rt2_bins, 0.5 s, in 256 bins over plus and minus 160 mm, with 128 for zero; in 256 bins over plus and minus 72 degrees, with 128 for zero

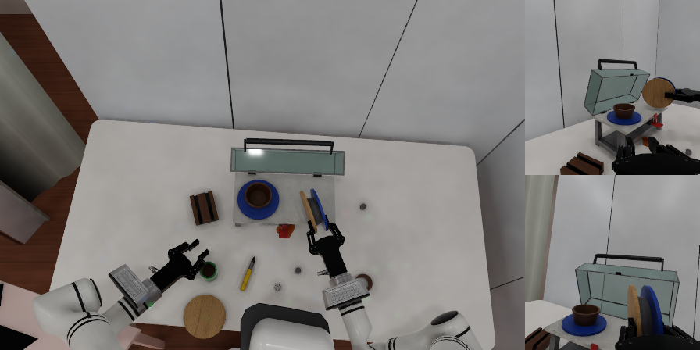R 378 -116 175, 95 31 -1, 31 -94 11, 33. L 318 179 151, 69 -70 -18, -71 -71 0, 29. Camera 35 32 1284, 39 -1 -92, 0 -100 1

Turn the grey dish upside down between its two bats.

0 128 128 127 38 103 140 133 128 128 128 128 128 128 135
